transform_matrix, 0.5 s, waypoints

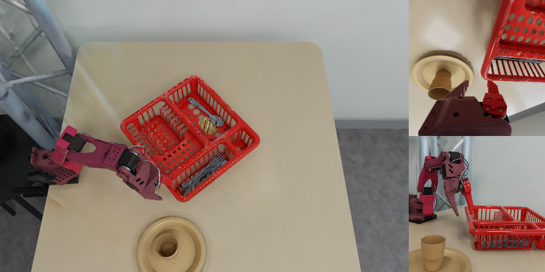R 266 -125 111, 32 -17 -93, 68 72 10, 30. Camera 352 -380 912, 2 44 -90, 100 -6 -1
matrix: -0.654 0.685 0.322 0.266 0.671 0.721 -0.173 -0.125 -0.351 0.103 -0.931 0.111; gripper: 0.030

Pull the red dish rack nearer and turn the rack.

matrix: -0.589 0.808 0.038 0.226 0.808 0.589 -0.020 -0.025 -0.038 0.019 -0.999 0.092
